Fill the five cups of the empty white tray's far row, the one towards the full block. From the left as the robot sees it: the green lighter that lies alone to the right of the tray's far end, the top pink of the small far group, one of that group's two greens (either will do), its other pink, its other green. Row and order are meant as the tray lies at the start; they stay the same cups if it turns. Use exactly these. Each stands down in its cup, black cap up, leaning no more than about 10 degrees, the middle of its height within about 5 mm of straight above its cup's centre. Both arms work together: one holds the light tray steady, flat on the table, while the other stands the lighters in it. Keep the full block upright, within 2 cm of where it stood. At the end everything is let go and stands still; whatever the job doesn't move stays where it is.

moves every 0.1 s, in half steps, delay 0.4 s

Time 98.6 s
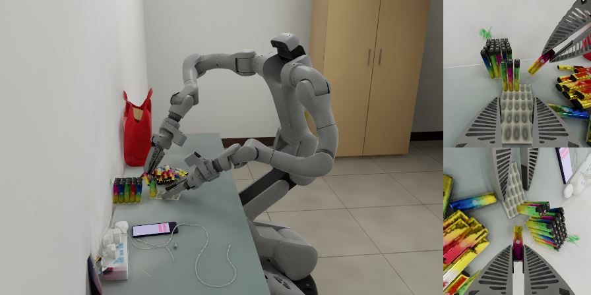C520 R422687687456578456471441425019e474603807 L442704670416553509511501599065e592655628 E500530

R523502484516392543500
R515510487508396544500
R508512482499398544500
R502514486495424531500e498522495
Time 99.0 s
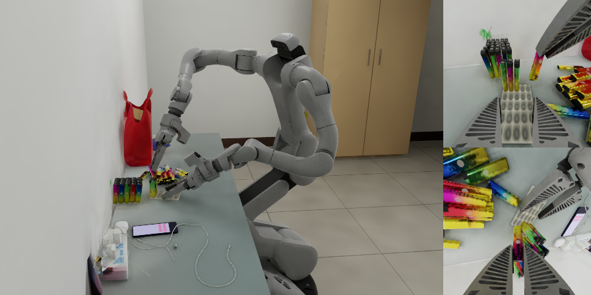C520 R430683680467577445548463420019e473597808 L442704670416553509511501599065e592655628 E500530

R500516491492448516500e499526493
R494516489494480504500
R489508482
R492504485
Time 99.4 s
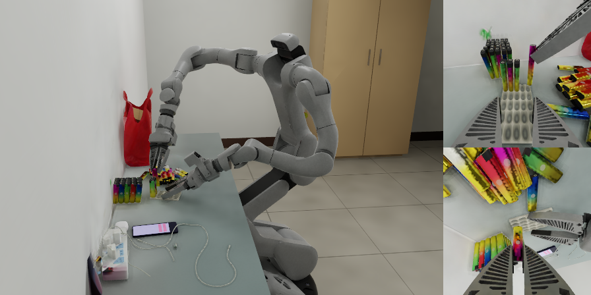C520 R433684677488572431595488471019e473596808 L442704670416553509511501599065e592655628 E500530

R492498489
R493494492
R494492493
R494492493
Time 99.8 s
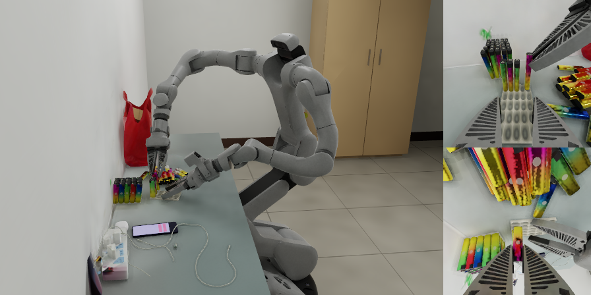C520 R433688676497570429599492487019e472599806 L442704670416553509511501599065e592655628 E500530

R494492493
R496494494
R497496496
hold
hold
